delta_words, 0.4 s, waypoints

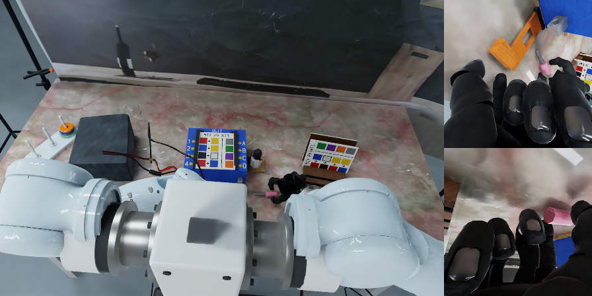R 201 904 545, -56 83 4, -7 0 -100, 29, tips -31 -122 202, -7 -160 190, -7 -127 124, 12 -123 117, 18 -112 91. L 61 879 460, -1 99 17, 100 -1 7, 24, tips -7 130 209, 8 152 198, 4 121 123, 13 120 110, 28 119 94. Camera 915, 2 77 64, 100 -3 0

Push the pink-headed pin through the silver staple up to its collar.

R right 0 tipaway 0 close 29t509494499i506508494m500500500 L tipaway 0 close 1r500500500
